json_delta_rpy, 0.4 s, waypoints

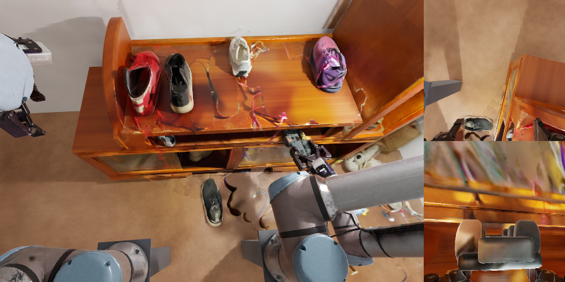R 405 -430 575, 93 29 -21, -29 96 0, 72. L 340 351 991, -1 4 -100, 98 21 0, 87. Camera 66 -3 1420, 41 -5 -91, -7 -100 2

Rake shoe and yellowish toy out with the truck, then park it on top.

{"right": {"position": {"x": 5.5, "y": -1.9, "z": 0.2}, "rotation": {"roll": 0.2, "pitch": 0.0, "yaw": -1.7}, "grip": 0.37}, "left": {"position": {"x": 0.1, "y": 0.0, "z": 0.1}, "rotation": {"roll": -0.1, "pitch": 0.1, "yaw": 0.0}, "grip": 1.00}}
